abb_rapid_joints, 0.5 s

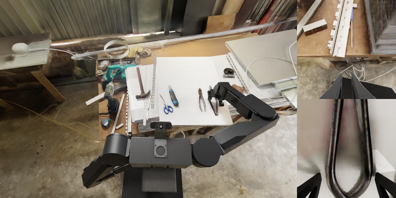R joints -96 62 115 -87 78 21 -68, 443 -426 256, 0 -1 -100, -1 100 -1, 76. L joints -17 -30 -61 121 12 77 -30, 189 179 75, 71 14 -69, 20 -98 0, 14. Camera -165 50 1281, 51 1 -86, 2 -100 0
T_ROB_R: MoveAbsJ [-95.5,62.0,115.5,-86.8,78.1,20.9,-68.4], vmax, fine, tool0;
T_ROB_R: g_MoveTo 76.4;
T_ROB_L: MoveAbsJ [-17.5,-30.0,-61.3,121.1,11.7,76.9,-29.9], vmax, fine, tool0;
T_ROB_L: g_MoveTo 13.6;

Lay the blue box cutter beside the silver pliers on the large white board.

T_ROB_R: MoveAbsJ [-100.0,61.6,114.4,-90.4,78.1,23.7,-73.1], vmax, fine, tool0;
T_ROB_R: g_MoveTo 77.6;
T_ROB_L: MoveAbsJ [-19.9,-28.8,-57.7,120.8,9.3,73.6,-31.4], vmax, fine, tool0;
T_ROB_L: g_MoveTo 13.3;
